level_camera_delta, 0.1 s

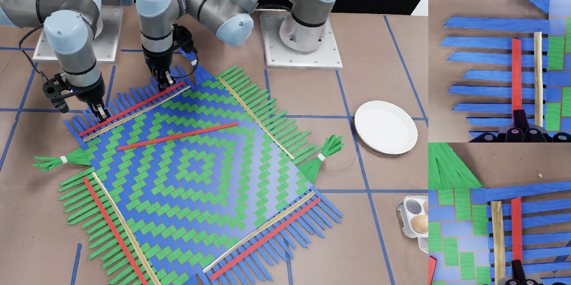R -264 767 506, 0 100 -2, -58 1 82, 0. L -108 768 624, -1 100 -1, 58 0 -82, 1. Camera 802, 5 87 50, 100 -6 0

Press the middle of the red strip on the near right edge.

R536512529501499500501 L466511476502500499499
